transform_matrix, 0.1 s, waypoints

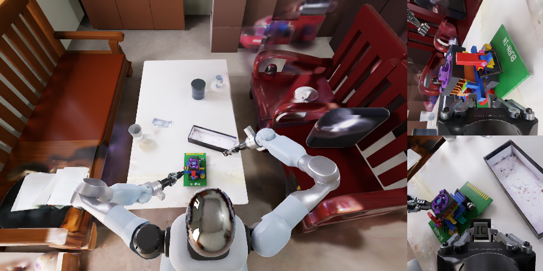R 528 -154 199, 11 60 -79, 67 -63 -39, 25. L 449 129 67, 58 -72 -38, -42 14 -90, 20. Camera -90 32 1383, 53 -3 -85, -3 -100 2
right matrix: 0.737 0.668 0.107 0.528 0.486 -0.633 0.602 -0.154 0.470 -0.392 -0.791 0.199; gripper: 0.025
left matrix: -0.697 -0.418 0.583 0.449 -0.684 0.141 -0.716 0.129 0.217 -0.897 -0.384 0.067; gripper: 0.020

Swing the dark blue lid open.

right gripper: 0.000
left matrix: -0.695 -0.415 0.587 0.452 -0.686 0.139 -0.714 0.125 0.214 -0.899 -0.382 0.064
